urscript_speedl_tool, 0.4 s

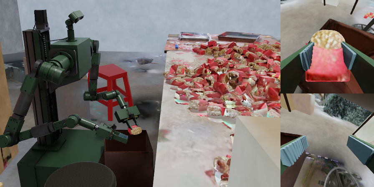R -81 743 1335, 92 37 -9, 3 -30 -95, 86. L -34 846 1655, 44 61 -65, -83 0 -56, 46. Camera 537, 0 34 94, 100 0 0

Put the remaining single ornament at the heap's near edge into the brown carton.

speedl(in_tool([0.000, 0.000, 0.000, 0.00, 0.00, 0.00]), a=5) # right
rq_move(2) # right
speedl(in_tool([0.000, 0.001, 0.002, -0.02, 0.00, 0.02]), a=5) # left
rq_move(1) # left
